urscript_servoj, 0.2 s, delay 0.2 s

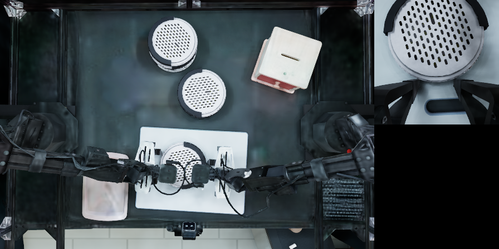R joints 21 11 32 -25 26 46, -111 -68 24, 3 40 -91, -100 7 -1, 6. L joints -17 7 36 13 24 -23, -101 99 24, -4 -39 -92, -99 11 -1, 51. Camera 2 -5 867, 3 1 -100, 0 -100 -1
servoj([0.3656, 0.1890, 0.5520, -0.4433, 0.4615, 0.8113]) # right
rq_move(231) # right
servoj([-0.3043, 0.1297, 0.6328, 0.2334, 0.4129, -0.4012]) # left
rq_move(44) # left

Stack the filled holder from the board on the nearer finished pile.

servoj([0.2736, 0.0728, 0.5344, -0.3234, 0.5307, 0.5940]) # right
rq_move(236) # right
servoj([-0.2145, 0.0273, 0.5530, 0.1363, 0.5373, -0.2345]) # left
rq_move(47) # left
